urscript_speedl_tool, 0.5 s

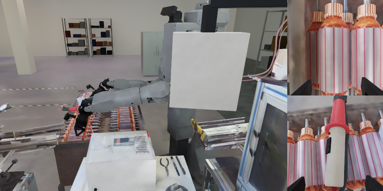R -438 583 1459, -72 69 -3, -2 2 100, 67. L -410 626 1055, -41 91 8, -13 -14 98, 54. Camera 747, 0 34 94, 100 0 0

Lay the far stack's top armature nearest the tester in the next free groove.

speedl(in_tool([0.000, 0.000, 0.000, 0.00, 0.00, 0.00]), a=5) # right
rq_move(62) # right
speedl(in_tool([-0.001, -0.001, 0.066, 0.01, -0.03, -0.02]), a=5) # left
rq_move(104) # left
